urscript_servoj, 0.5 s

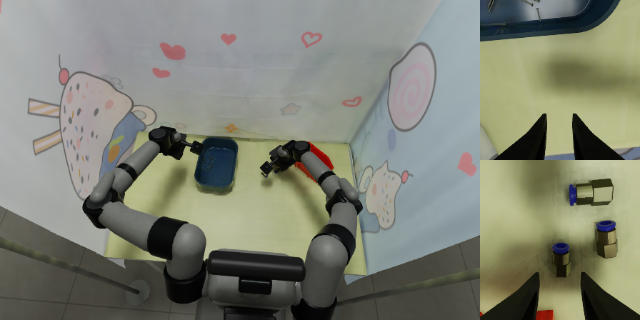R joints -48 21 -54 -62 -39 -14 -71, 532 -114 32, 0 -1 -100, 73 68 0, 36. L joints -53 61 -53 -95 -13 13 -75, 478 309 153, 1 0 -100, -99 13 -1, 22. Camera -100 34 1182, 49 2 -87, 8 -100 2
servoj([-0.8379, 0.3626, -0.9418, -1.0759, -0.6797, -0.2419, -1.2434]) # right
rq_move(152) # right
servoj([-0.9170, 1.0591, -0.9273, -1.6515, -0.2265, 0.2318, -1.3108]) # left
rq_move(193) # left

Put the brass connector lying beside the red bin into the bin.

servoj([-0.8193, 0.3671, -0.9493, -1.1073, -0.6476, -0.1079, -1.2496]) # right
rq_move(195) # left
